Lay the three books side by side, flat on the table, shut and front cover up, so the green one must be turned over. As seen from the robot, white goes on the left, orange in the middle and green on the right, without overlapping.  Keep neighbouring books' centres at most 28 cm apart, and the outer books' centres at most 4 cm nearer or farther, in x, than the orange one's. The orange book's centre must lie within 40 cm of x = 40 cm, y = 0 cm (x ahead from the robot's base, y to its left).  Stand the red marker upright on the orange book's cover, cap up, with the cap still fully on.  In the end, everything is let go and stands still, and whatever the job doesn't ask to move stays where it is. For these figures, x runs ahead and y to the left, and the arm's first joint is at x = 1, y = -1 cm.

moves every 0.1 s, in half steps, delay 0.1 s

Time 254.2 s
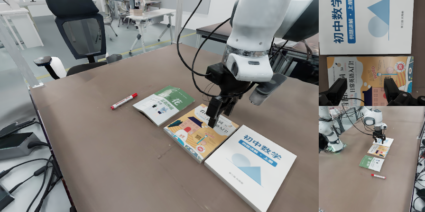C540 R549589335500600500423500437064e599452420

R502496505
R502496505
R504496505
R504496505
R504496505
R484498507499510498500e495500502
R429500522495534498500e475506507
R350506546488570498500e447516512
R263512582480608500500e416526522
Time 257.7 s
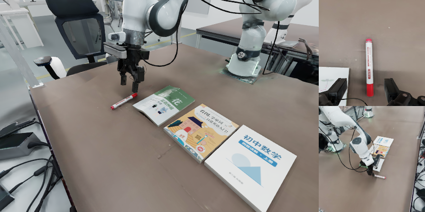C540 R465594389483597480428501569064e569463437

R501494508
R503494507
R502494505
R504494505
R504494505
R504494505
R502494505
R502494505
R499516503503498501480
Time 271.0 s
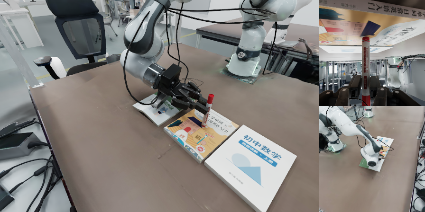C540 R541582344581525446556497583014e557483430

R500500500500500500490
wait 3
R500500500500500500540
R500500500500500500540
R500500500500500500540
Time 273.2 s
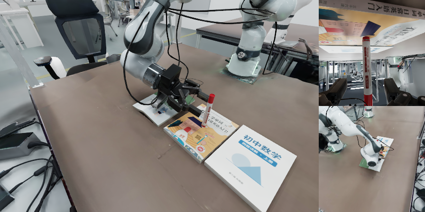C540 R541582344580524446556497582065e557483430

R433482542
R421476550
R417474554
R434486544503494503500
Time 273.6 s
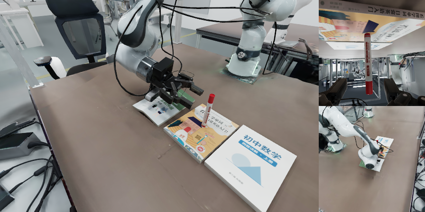C540 R533577349579523443559497581065e556483433

R441474541503492503500
R446462537503492503500
R450442535503490503500
R452426534503492503500
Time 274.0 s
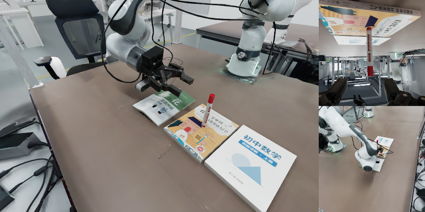C540 R525568354579522443559498581065e554483436

R466450528506492504500
R480476520506492504500
R493502514506492504500
R500518509505492502500
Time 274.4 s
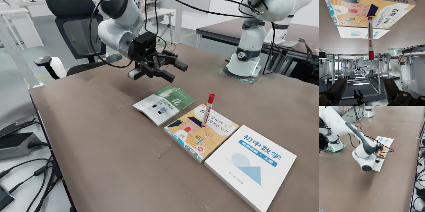C540 R519558357579522443559498581065e554481439

R500522509505494502500
R500522509505494502500
R500522509505494502500
R500522509503494503500
R500522509503494503500
R498520505503494503500
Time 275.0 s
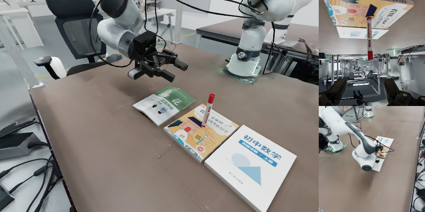C540 R520558358579523444558497581065e555481439

R498518505503494503500
R497518503503494503500
R497516503503496503500
R496516502
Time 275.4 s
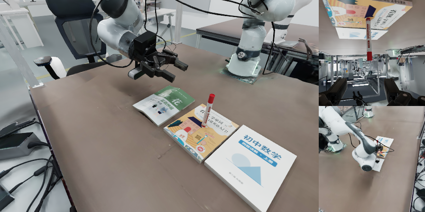C540 R520558358580523444558497581065e555481439

R496516502
R496516502
R496516502
R496516502
R496514500
R495512498
R494510496
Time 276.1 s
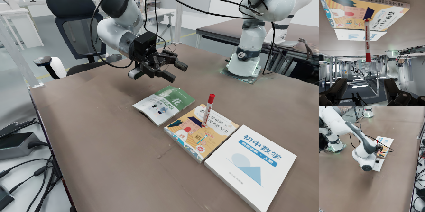C540 R520559359580525445557497582065e554481439

R496508495
R498506496
hold
hold
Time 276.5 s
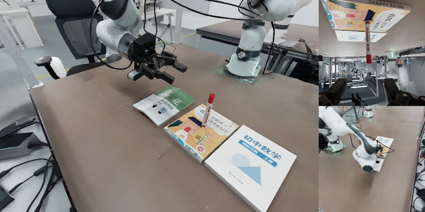C540 R519560358580525446557497582065e554483438

hold
hold
hold
hold
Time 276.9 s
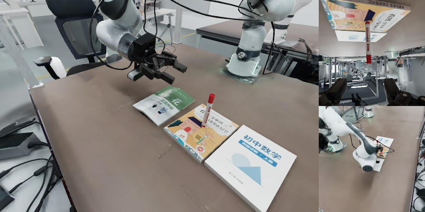C540 R519560358580525446557497582065e554483438

hold
hold
hold
hold
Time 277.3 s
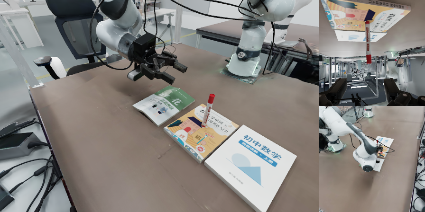C540 R519560358580525446556497582065e554483438

hold
hold
hold
hold
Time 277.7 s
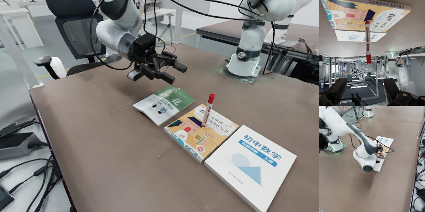C540 R519560358580525446556497582065e554483438

done
